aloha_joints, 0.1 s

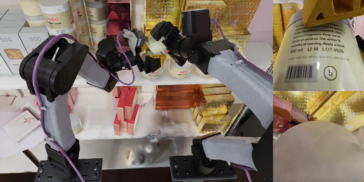R joints 17 58 52 -20 -3 53, 327 -111 171, 84 30 -45, -14 -68 -72, 93. L joints -28 102 42 73 45 -10, 335 -85 140, 29 -94 16, -96 -30 0, 90. Camera -245 8 567, 67 -2 -75, -4 -100 0
[-0.481, 1.789, 0.739, 1.280, 0.778, -0.167, 0.96, 0.289, 1.016, 0.909, -0.356, -0.046, 0.917, 0.99]

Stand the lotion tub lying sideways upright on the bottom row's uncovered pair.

[-0.482, 1.789, 0.738, 1.274, 0.772, -0.167, 0.78, 0.275, 1.056, 0.941, -0.364, -0.040, 0.915, 1.00]
